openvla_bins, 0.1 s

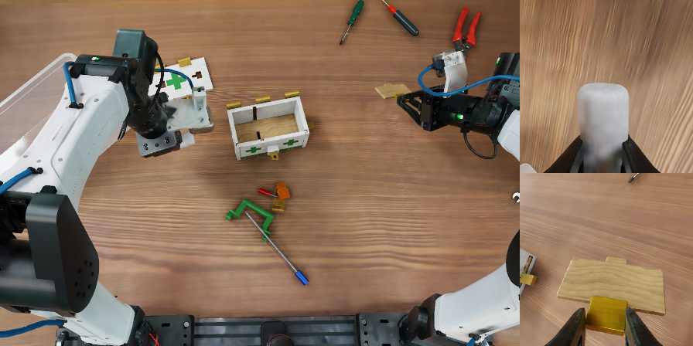R 288 -143 761, -55 -33 77, 83 -29 47, 24. L -163 -60 737, 17 25 95, 25 92 -29, 20. Camera 786, 0 -31 -95

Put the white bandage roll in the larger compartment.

120 127 124 118 128 138 52 129 127 128 128 128 130 41
